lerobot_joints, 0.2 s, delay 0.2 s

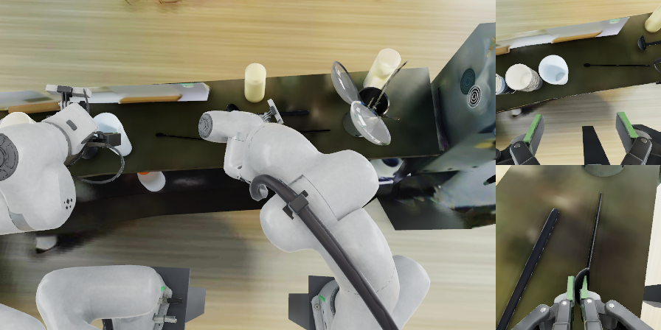R joints 49 35 -14 -112 -46 128 136, 544 -86 47, 32 -61 -73, -88 -47 0, 11. L joints 5 -64 6 -162 1 127 11, 348 361 396, 49 0 -87, 0 -100 -1, 91. Camera 14 -11 1188, 33 1 -94, 5 -100 1
{"right_j1.pos": 48.8, "right_j2.pos": 35.0, "right_j3.pos": -13.9, "right_j4.pos": -112.1, "right_j5.pos": -46.2, "right_j6.pos": 128.0, "right_j7.pos": 136.0, "right_grip.pos": 12, "left_j1.pos": 5.1, "left_j2.pos": -63.7, "left_j3.pos": 5.9, "left_j4.pos": -161.6, "left_j5.pos": 1.3, "left_j6.pos": 127.4, "left_j7.pos": 10.9, "left_grip.pos": 100}

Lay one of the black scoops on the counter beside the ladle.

{"right_j1.pos": 47.7, "right_j2.pos": 37.8, "right_j3.pos": -13.4, "right_j4.pos": -110.0, "right_j5.pos": -45.0, "right_j6.pos": 129.4, "right_j7.pos": 135.7, "right_grip.pos": 35, "left_j1.pos": 5.1, "left_j2.pos": -63.7, "left_j3.pos": 5.9, "left_j4.pos": -161.6, "left_j5.pos": 1.3, "left_j6.pos": 127.4, "left_j7.pos": 10.9, "left_grip.pos": 100}
